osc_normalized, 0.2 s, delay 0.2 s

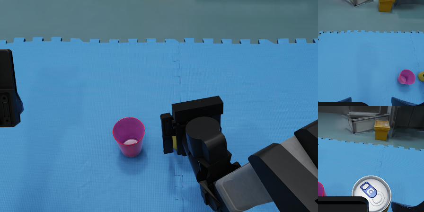R 445 -58 82, 91 19 -36, 20 -98 0, 74. L 337 253 326, 75 0 -66, 1 -100 1, 73. Camera 52 5 747, 56 -1 -83, -1 -100 0

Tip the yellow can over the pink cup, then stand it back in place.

[-0.004, -0.002, 0.002, 0.000, 0.000, 0.000, -1.00, 0.000, 0.000, 0.000, 0.000, 0.000, 0.000, -1.00]
